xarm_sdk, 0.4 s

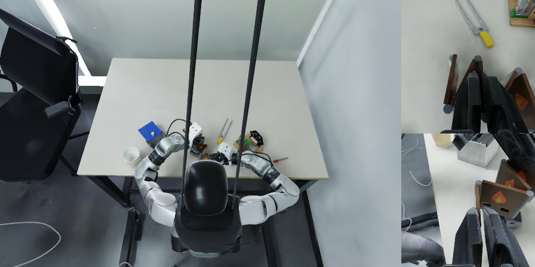R 265 -24 101, 27 87 -42, 95 -31 -3, 4. L 350 22 107, 49 -58 -65, -76 -66 1, 4. Camera -163 33 1019, 51 -1 -86, 1 -100 2
right.set_servo_cartesian([265.1, -24.3, 100.9, -175.9, -65.0, 68.0])
right.set_gripper_position(39)
left.set_servo_cartesian([350.5, 21.6, 107.1, 178.8, -49.2, -48.1])
left.set_gripper_position(39)

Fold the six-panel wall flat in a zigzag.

right.set_servo_cartesian([286.1, -6.4, 100.2, -178.4, -65.0, 84.1])
right.set_gripper_position(0)
left.set_servo_cartesian([336.7, 24.5, 107.0, 179.5, -49.5, -44.9])
left.set_gripper_position(0)
